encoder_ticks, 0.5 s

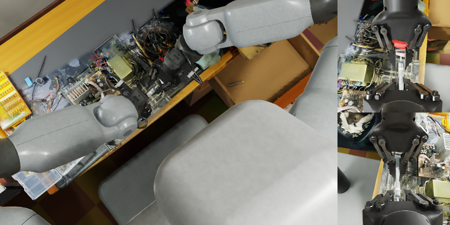R joints 13 24 -80 112 26 -15 -36, 347 -110 92, 3 51 -86, 97 18 14, 22. L joints 150 74 -81 -110 -89 31 -23, 340 -80 92, 19 -38 -90, -98 -17 -14, 10. Camera 97 18 1266, 14 -11 -98, -61 -80 0
2198,2320,1140,3324,2340,1875,1638,22,3754,2886,1128,796,1030,2406,1786,10

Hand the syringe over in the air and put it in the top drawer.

2195,2320,1139,3323,2341,1878,1642,0,3753,2885,1128,796,1031,2406,1786,0
